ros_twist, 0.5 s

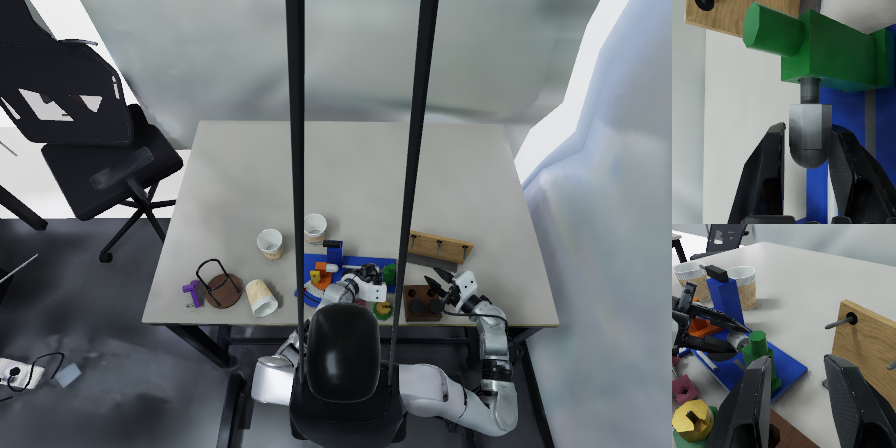R 280 -211 154, 73 66 -18, 67 -74 -1, 27. L 328 -70 69, 68 -54 -50, -58 2 -81, 22. Camera -117 3 1061, 51 3 -86, 3 -100 -2

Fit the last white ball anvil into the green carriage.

right_twist: {linear: {x: 0.000, y: 0.000, z: 0.000}, angular: {x: 0.00, y: 0.00, z: 0.00}}
right_gripper: {position: 0.028}
left_twist: {linear: {x: -0.001, y: -0.021, z: 0.000}, angular: {x: 0.00, y: 0.00, z: 0.00}}
left_gripper: {position: 0.008}
